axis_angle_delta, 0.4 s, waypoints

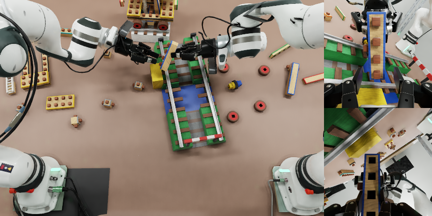R 472 -23 184, 0 98 -22, -84 12 53, 32. L 465 56 155, -29 -93 -22, -84 14 53, 55. Camera -93 19 1035, 35 1 -94, 0 -100 -1

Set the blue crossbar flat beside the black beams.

right position: 0.0 0.0 0.0; rotation: -0.31 0.72 0.62 0.1; gripper: 0.0
left position: -1.2 -3.7 -1.0; rotation: 0.51 0.50 -0.70 0.6; gripper: 5.5
